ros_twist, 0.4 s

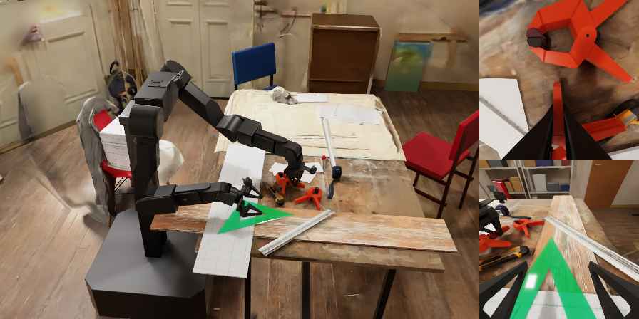R 444 -217 88, 94 3 -35, 3 -100 -2, 99. L 595 16 31, 13 -8 -99, -42 -91 1, 13. Camera 502 -1548 1223, -9 82 -56, 99 11 0

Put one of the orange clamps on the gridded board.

right_twist: {linear: {x: 0.000, y: 0.000, z: 0.000}, angular: {x: 0.00, y: 0.00, z: 0.00}}
right_gripper: {position: 0.099}
left_twist: {linear: {x: -0.020, y: -0.011, z: 0.075}, angular: {x: 0.00, y: -0.01, z: -0.04}}
left_gripper: {position: 0.000}
